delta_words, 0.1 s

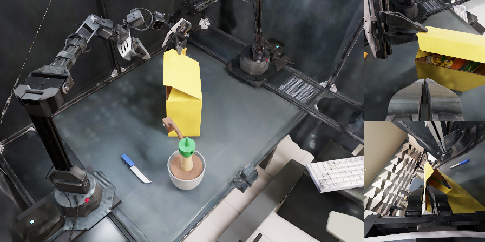R -18 657 856, 1 0 -100, -55 84 -1, 3. L -127 644 824, 70 70 17, 25 0 -97, 0. Camera 918, 0 78 63, 100 0 0

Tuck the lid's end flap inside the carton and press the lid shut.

R left 7 down 7 near 1 tipaway 1 tipright 6 close 3 L right 0 tipaway 0
